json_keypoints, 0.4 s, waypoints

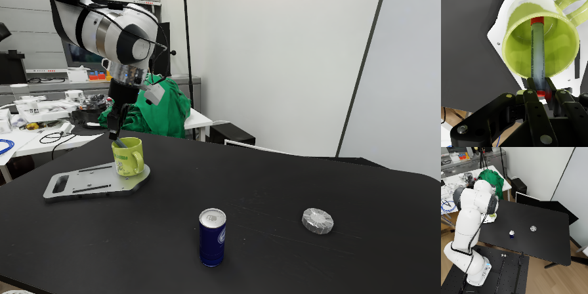R 589 163 143, -10 32 -94, -95 -30 0, 17. Camera 43 -263 408, 89 17 -43, 20 -98 3
{"arm": {"points": [601.3, 124.7, 256.3, 606.3, 168.7, 143.3, 571.4, 157.8, 143.4]}}

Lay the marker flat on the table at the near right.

{"arm": {"points": [587.7, 145.1, 385.2, 583.3, 183.9, 271.3, 563.6, 178.6, 272.0]}}
